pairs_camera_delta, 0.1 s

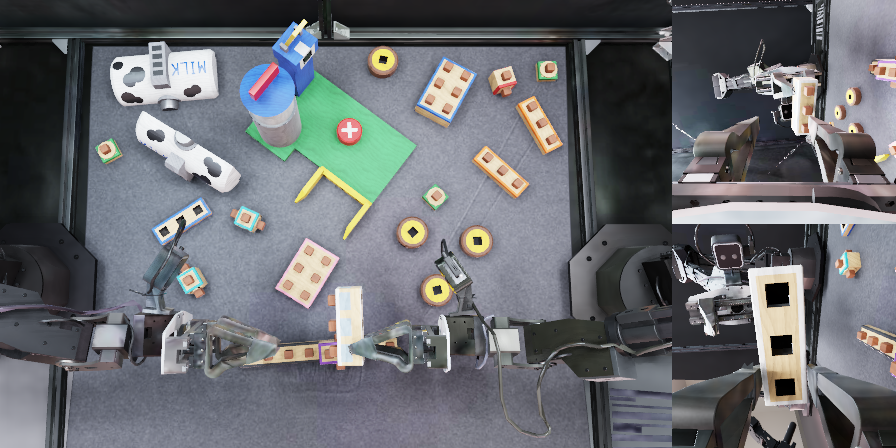R 28 153 647, -99 2 13, 13 11 99, 31. L -78 143 606, 100 2 9, -9 6 99, 53. Camera 844, 0 -12 -99

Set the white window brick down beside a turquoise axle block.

R: position x=-30 y=+3 z=-3 rotation rx=+0.4 ry=-7.5 rz=+0.4 grip=-31 | L: position x=-14 y=-11 z=+30 rotation rx=-2.0 ry=+4.7 rz=-3.7 grip=+1
